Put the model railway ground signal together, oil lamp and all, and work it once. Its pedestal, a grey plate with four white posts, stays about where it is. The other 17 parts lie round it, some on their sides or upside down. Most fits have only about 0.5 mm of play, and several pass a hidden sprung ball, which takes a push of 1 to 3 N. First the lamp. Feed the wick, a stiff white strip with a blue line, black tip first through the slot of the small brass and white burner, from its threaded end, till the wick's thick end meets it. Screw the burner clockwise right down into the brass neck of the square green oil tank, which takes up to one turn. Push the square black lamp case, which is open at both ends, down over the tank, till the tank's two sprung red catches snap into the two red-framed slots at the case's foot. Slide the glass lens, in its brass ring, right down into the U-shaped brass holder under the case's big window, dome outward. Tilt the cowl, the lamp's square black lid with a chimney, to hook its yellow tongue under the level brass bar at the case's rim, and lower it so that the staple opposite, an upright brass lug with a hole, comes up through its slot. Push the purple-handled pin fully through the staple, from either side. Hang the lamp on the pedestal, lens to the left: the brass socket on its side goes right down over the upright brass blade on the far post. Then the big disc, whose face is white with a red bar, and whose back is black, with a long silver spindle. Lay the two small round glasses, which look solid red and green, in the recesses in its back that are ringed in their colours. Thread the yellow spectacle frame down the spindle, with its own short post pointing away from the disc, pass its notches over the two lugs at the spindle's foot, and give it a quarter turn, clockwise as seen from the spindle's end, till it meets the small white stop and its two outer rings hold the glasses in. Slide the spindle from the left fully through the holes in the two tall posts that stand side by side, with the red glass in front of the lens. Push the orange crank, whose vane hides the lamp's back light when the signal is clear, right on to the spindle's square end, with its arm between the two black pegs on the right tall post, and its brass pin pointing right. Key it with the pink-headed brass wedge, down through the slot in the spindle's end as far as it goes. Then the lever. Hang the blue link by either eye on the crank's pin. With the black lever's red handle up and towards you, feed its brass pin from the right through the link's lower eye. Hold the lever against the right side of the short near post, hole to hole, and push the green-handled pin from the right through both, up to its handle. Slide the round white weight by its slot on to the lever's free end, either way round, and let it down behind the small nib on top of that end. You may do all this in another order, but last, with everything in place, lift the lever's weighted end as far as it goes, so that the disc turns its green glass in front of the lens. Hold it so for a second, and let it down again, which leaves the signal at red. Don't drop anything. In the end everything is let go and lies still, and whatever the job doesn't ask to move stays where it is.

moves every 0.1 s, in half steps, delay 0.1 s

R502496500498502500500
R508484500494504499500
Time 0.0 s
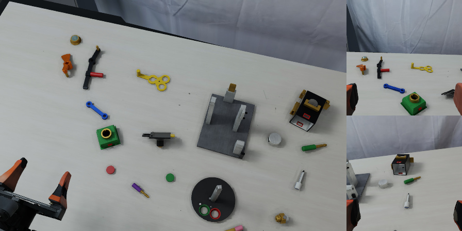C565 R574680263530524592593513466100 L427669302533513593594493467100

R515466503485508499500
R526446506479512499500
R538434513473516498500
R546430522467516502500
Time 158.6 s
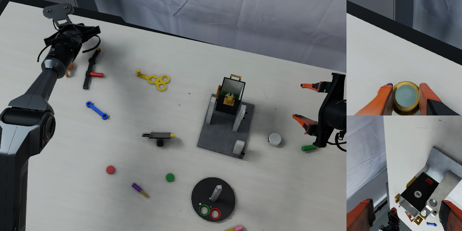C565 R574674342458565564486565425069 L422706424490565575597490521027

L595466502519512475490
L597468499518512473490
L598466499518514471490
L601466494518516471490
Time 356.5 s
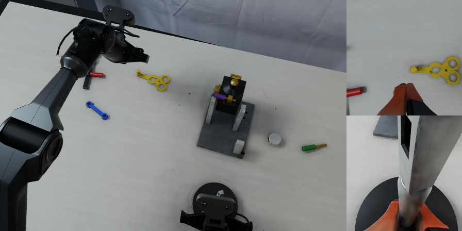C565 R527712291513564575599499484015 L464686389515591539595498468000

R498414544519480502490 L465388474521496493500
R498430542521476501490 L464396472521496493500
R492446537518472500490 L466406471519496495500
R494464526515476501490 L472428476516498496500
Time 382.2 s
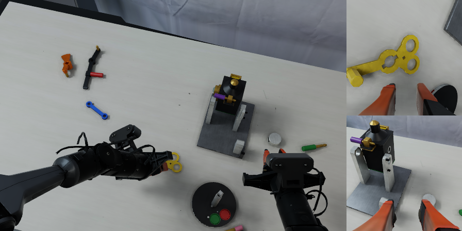C565 R557682310500550587600500500027 L488713313556582511579443521022

L492490518461478491500
L488490517461478493500
L483488516462478495500
L479490515460478497500
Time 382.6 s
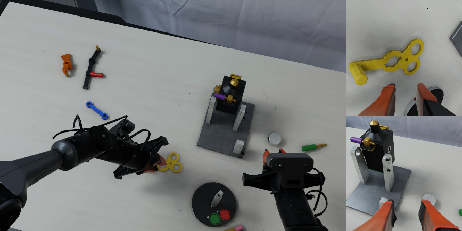C565 R557682310500550587600500500027 L486713314559581500572447544022

L475490514461478499500
L470490513461478499500
L466490512461478501500
L464492511460480504500
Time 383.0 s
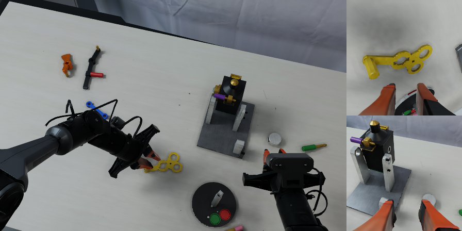C565 R557682310500550587600500500027 L482712315561579489565459564022

L463492509460480506500
L461494507459478508500
L473494507472486505500
L474496504477486506500
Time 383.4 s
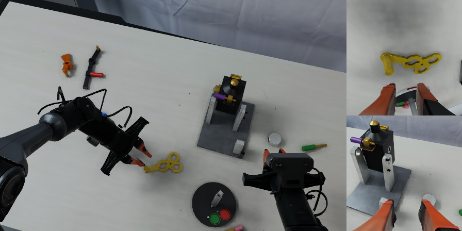C565 R557682310500550587600500500027 L476711314560577479557477579022

L474496504479488505500
L472498505477486506500
L481498505483490506500
L486502503487492505500
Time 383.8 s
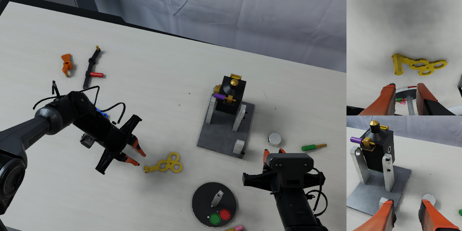C565 R557682310500550587600500500027 L473711314560576474552488584022

L490506500487494505500
L489510498485492506500
L489512498483490506500
L490508500487492505500
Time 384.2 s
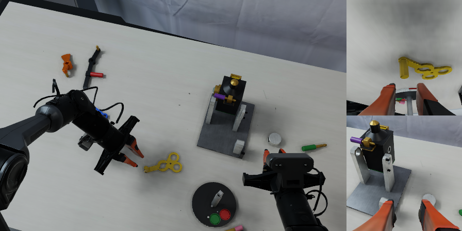C565 R557682310500550587600500500027 L472713312559575470549496587022

L492502502493496504500
L495498503
L495496505
L495498505
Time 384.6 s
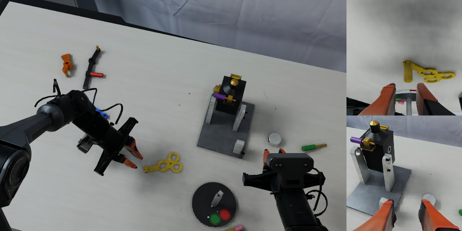C565 R557682310500550587600500500027 L471713312559575469548499588022

L497498505
L497498505
hold
hold
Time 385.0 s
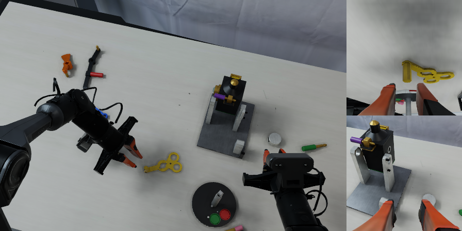C565 R557682310500550587600500500027 L471713312558575469548499588022

hold
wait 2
L513516495500500498508
L523528492500500498508
L523528492500500498505
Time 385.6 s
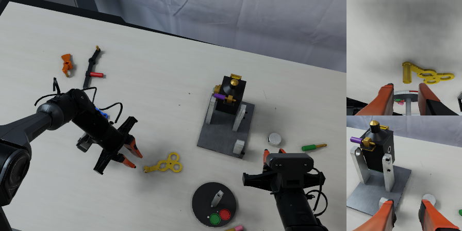C565 R557682310500550587600500500027 L472714312558575468548501588029

L525528492
L522526490
L522524490
L518522491
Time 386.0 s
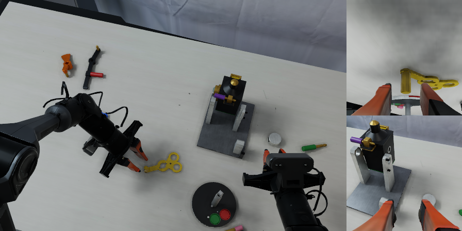C565 R557682310500550587600500500027 L475718311559574467548501588030

L513516495
L511516495
L513516493
L515518492
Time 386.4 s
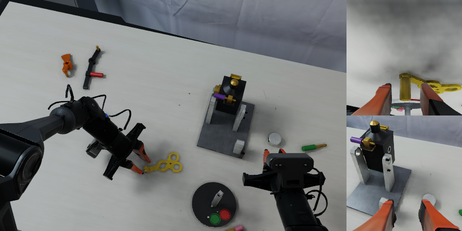C565 R557682310500550587600500500027 L476720310559574468548501588030

L513516493
L511514495
L507510496
L505508497
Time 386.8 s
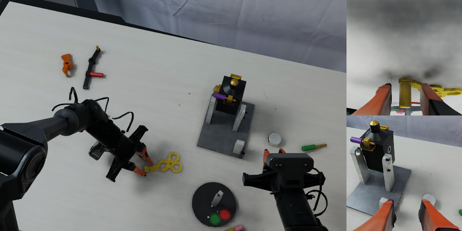C565 R557682310500550587600500500027 L477722310559574468548501588030

L505506497
L503504497
L503504497
hold
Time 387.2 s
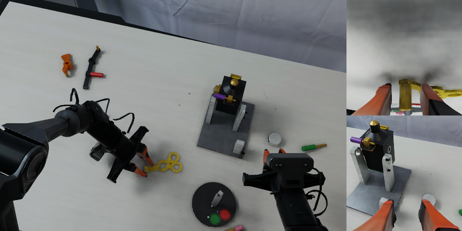C565 R557682310500550587600500500027 L478722309559574468547500588030

hold
L500500500502500500470
L500498500500500500470
L500498500500500500485
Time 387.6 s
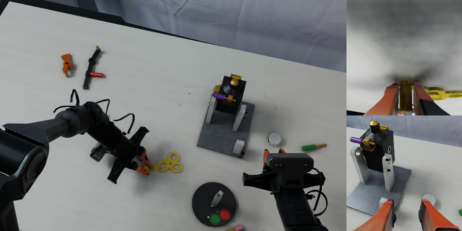C565 R557682310500550587600500500027 L478722309559574469547500588011

L500500500500500500490
L500500500500500500490
L500500500500500500490
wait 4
R507512496493506506508 L500486500
R515522492488512511508 L502474500
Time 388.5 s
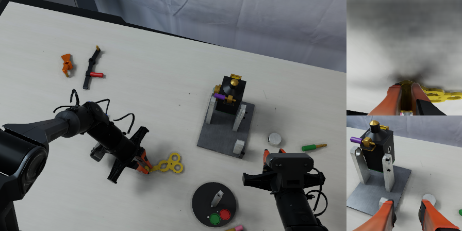C565 R557682310500551586600501499033 L478722309559574469547500588011

R523538486482520519500 L502458500
R529548483477524524500 L502442500
R530556478474528527500 L508424500504502499490
R527560475470528528500 L515412501
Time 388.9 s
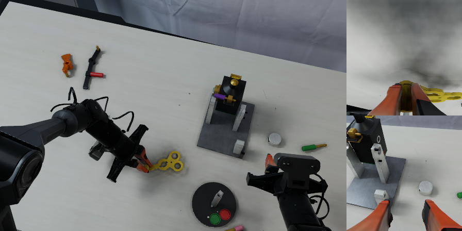C565 R561688307504559581599510487035 L479716309559575469546500589011

R521554476474528527500 L528408497506500501490
R517548477476526527500 L538410495508498500490
R513536485480522521500 L536424495508498500490
R510534483482520519500 L541430492508498500490
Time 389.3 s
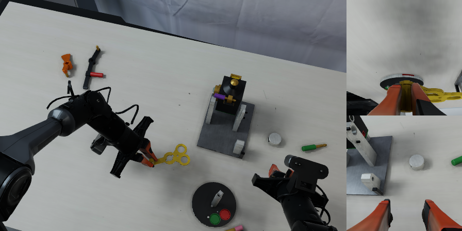C565 R564696302506571570593522470035 L485703309559576474545496589011

R508534484482520521500 L549430490510498500490
R508532484482518519500 L551432490510496498490
R506532482482518519500 L553432483508494498490
R504532481482520521500 L554432479507492496490
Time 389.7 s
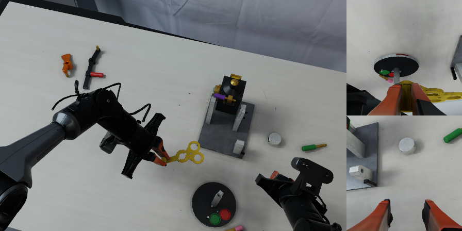C565 R564700298505578563587528458035 L494694306560577477544493590011

R502530483482520521500 L551436480507492496490
R502530481482520521500 L550440469505492497490
R499530480483520523500 L550444461503492497490
R500526482482520521500 L546450460501492498490
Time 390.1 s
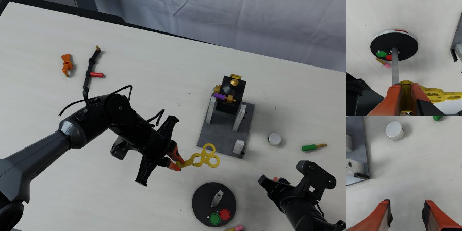C565 R564704295503583555578533446035 L502686298560577478541494591011

R495526481482520521500 L544456452500490498490
R495526479481520523500 L542462443496490501490
R495524481482518521500 L538466444496490501490
R491524480483520523500 L533488443494490501490
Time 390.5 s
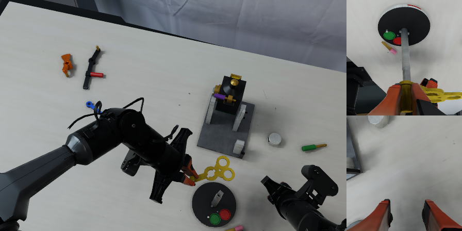C565 R563707291499588548567536436035 L509683287559577477538498593011

R489524478481522525500 L531508443494490499490
R489520482485518522500 L524514455494492499490
R487520481483520525500 L513506476498494499490
R483520480480524528500 L509492494
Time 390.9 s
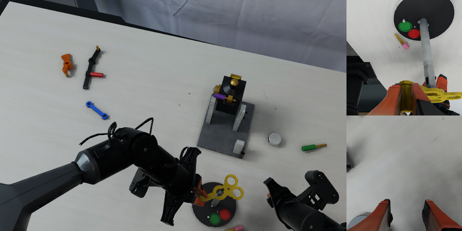C565 R562709288493591542557538427035 L512686280558577476536501593011

R478522477477526532500 L505488503
R475520475477528534500 L503488505
R474516477478528536500 L503488505
R470512478478528536500 L503488505
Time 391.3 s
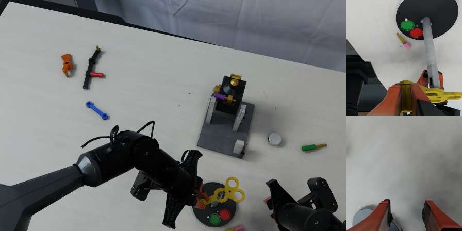C565 R558711284483593533538537416035 L512686280559577477535501593011

R469508481478528536500 L503488503
R467506483478528536500 L500492502
R466502486478528538500 L500494502
R466500488480528538500
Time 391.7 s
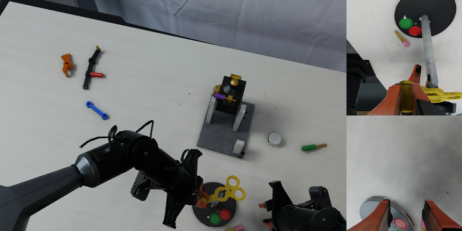C565 R554712282471592527518533407035 L512684280560577478535500594011

R465494492481528540500
R464492494481526540500
R464488496481526540500
R465486498481526540500
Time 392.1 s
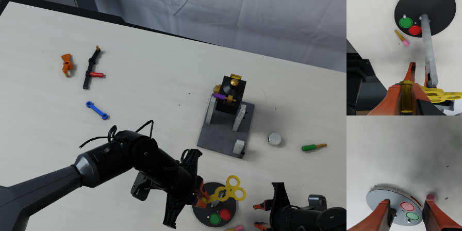C565 R548709281455586524495525403035 L512684280560577478535500594011

R466480502481526542500
R466478506483526541500
R469476508485524541500
R473476509486522536500
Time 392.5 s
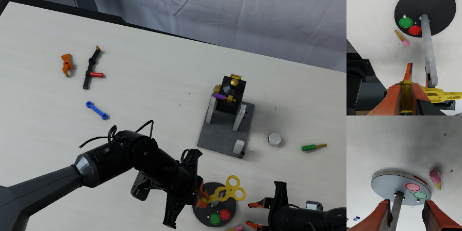C565 R544706282444579525479516403035 L512684280560577478535500594011

R477478508487518532500
R482480509490514527500
R483482508492512525500
R485482508492512525500
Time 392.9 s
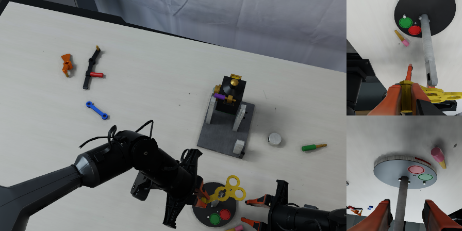C565 R541702284435571527468507406035 L512684280560577478534500594011

R486482510491512523500
R487484507493510520500
R491490506496506515500
R495494503497502511500
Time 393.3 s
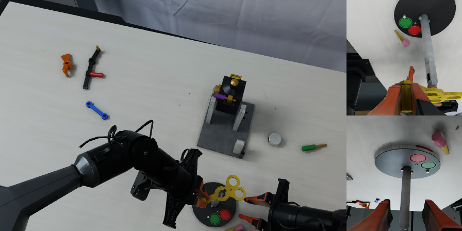C565 R541700285432567529463503407035 L512684280560577478534500594011

R494496501496500507500
R494496501498500507500
R494498499498500507500
R496498499
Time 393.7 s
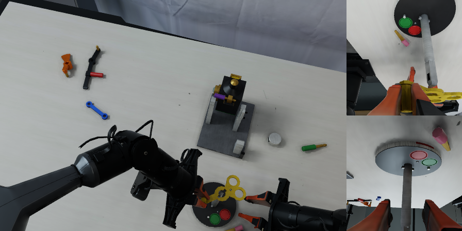C565 R540700285430566528463501407035 L512684280560577478534500594011

hold
hold
hold
hold
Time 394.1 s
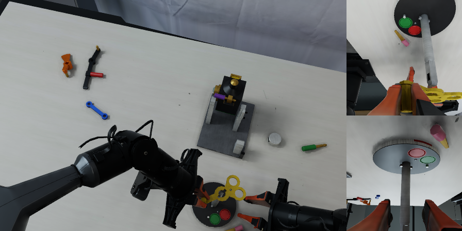C565 R540700285430565528463500407035 L512684280560577478534500594011

L500502502
L499506504
L499508504500498502490
L499510504
L499514504
L499518502
L499522502
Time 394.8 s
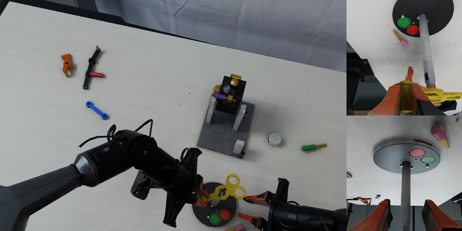C565 R540700285430565528463500407035 L513684281561577478534500594011

L498526500
L498524500
L498522499
L498520499
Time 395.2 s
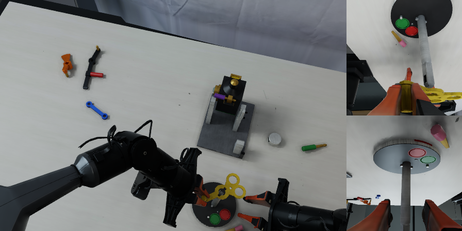C565 R540700285430565528463500407035 L513685281561576479534499594011

L498518499
L498518499
L498518499
L498514499
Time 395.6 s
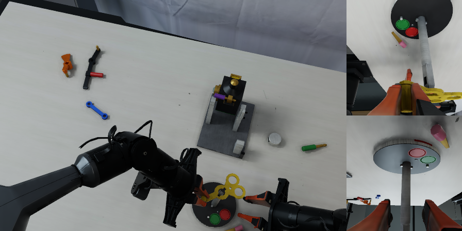C565 R540700285430565528463500407035 L512686281560577479533500594011

L500510500
L500504500
hold
hold
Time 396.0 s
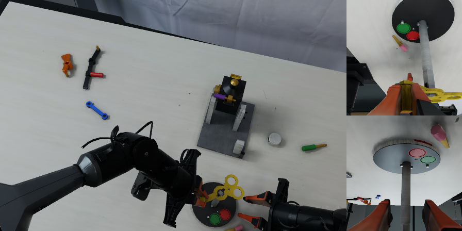C565 R540700285430565528463500407035 L512688281560577478533500594011

hold
L500506500
L500512498
L500514500
L502516500
L502516500
L502512500
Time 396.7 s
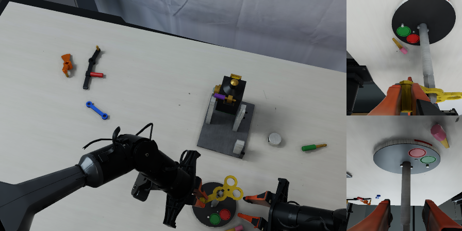C565 R540700285430565528463500407035 L512690281560577478533500594011

L502514500
L500516500
L500514500
L500514500
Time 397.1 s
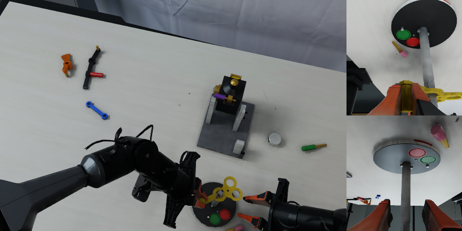C565 R540700285430565528463500407035 L512693281560577478533501594011

L502514500
L502514500
L502514500
L500516500
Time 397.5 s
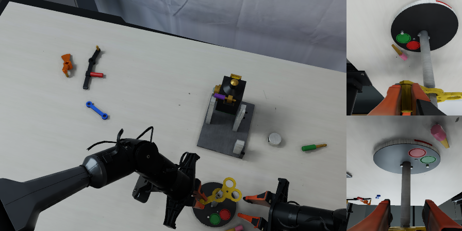C565 R540700285430565528463500407035 L512695281560577478533501594011

L500516500
L500518500
L502518500
L500518500
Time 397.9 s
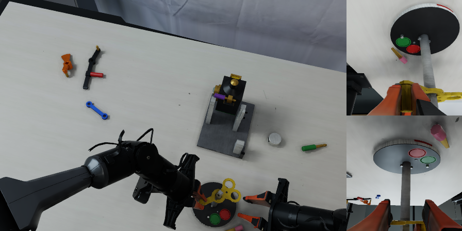C565 R540700285430565528463500407035 L512697281560577478533501594011

L500518500
L500518500
L500516500
L500518500
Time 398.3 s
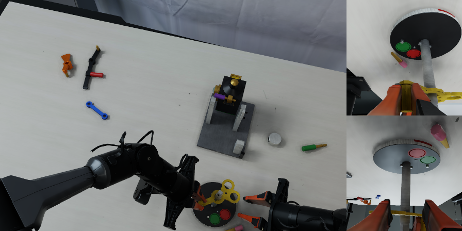C565 R540700285430565528463500407035 L512700281560577478533501594011

L502518500
L500518500
L500518500
L500518502
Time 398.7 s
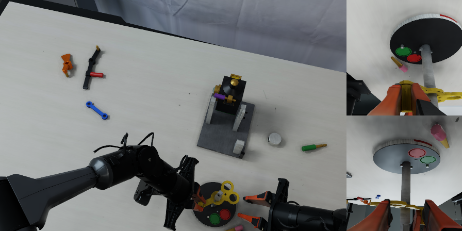C565 R540700285430565528463500407035 L512703281560577478533501594011

L502516501
L502518500
L500518500
L500516500
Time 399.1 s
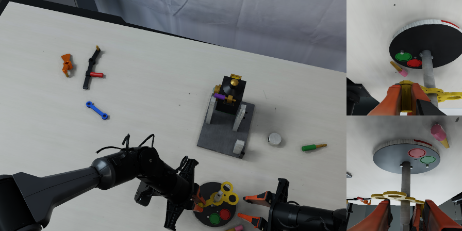C565 R540700285430565528463500407035 L512705281560577478533501594011

L502516500
L502516500
L500516500
L500516500
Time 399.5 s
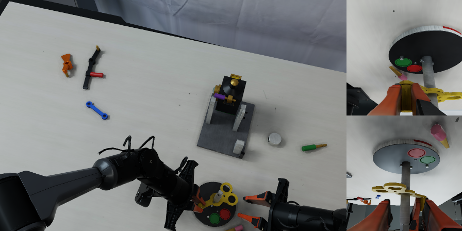C565 R540700285430565528463500407035 L512708281560577479533501594011

L502518500
L502516500
L501516498
L501516498
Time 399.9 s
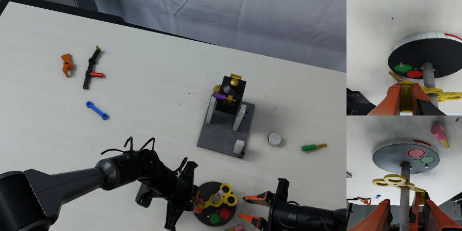C565 R540700285430565528463500407035 L512711281560577479533500594011

L501516498
L500516498
L500518498
L501516498
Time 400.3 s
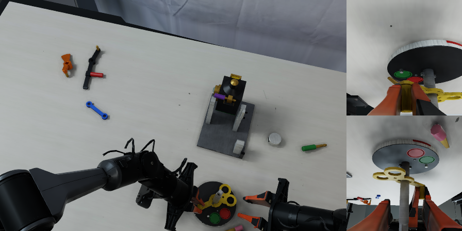C565 R540700285430565528463500407035 L512713281560577479533500595011

L501516498
L501514498
L500514498
L500514498
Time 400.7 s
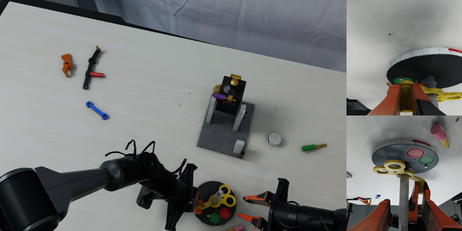C565 R540700285430565528463500407035 L512716281560577479532500595011

L501510498
L501504498
hold
hold
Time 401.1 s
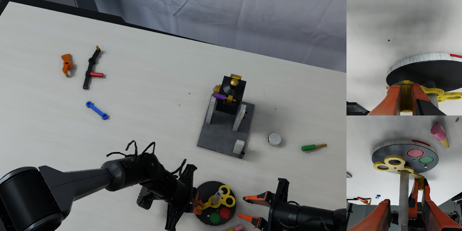C565 R540700285430565528463500407035 L512717281560577479532500595011

hold
L501502498
L501504498
L501504498
L502504500500502500490
L502506500
L502508500
